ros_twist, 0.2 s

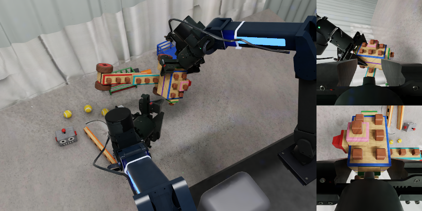R 417 -33 257, 37 35 -86, 8 91 41, 63. L 282 84 307, 46 -84 -28, -27 17 -95, 45. Camera -169 354 1037, 51 -29 -81, -51 -86 -1

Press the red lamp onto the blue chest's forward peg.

right_twist: {linear: {x: 0.008, y: -0.018, z: -0.010}, angular: {x: -0.34, y: -0.25, z: 0.46}}
right_gripper: {position: 0.022}
left_twist: {linear: {x: 0.000, y: 0.000, z: 0.000}, angular: {x: 0.00, y: 0.00, z: 0.00}}
left_gripper: {position: 0.045}
